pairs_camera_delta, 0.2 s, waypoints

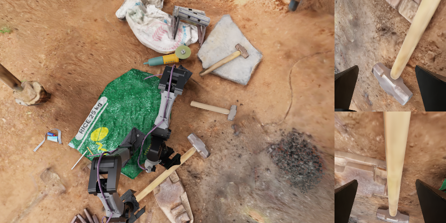R -157 489 961, 12 33 94, -63 -71 33, 87. L 28 262 938, 28 82 51, -69 -20 70, 86. Camera 1160, 0 -17 -98

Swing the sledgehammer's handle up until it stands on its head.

R: position x=-1 y=+0 z=+2 rotation rx=+0.5 ry=-0.5 rz=+0.1 grip=+1 | L: position x=-2 y=+5 z=-15 rotation rx=-2.2 ry=-0.7 rz=-1.4 grip=+1
